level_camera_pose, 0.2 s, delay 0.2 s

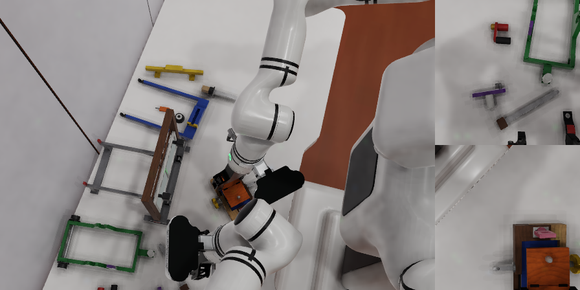R 27 897 275, -14 99 2, -87 -12 -48, 47. L -49 882 107, -35 94 0, -2 0 100, 53. Camera 949, 0 93 37, 100 0 0
R507724319486599502413488452047 L488720277465594500498500600053

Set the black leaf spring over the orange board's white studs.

R507726318486599502413488452003
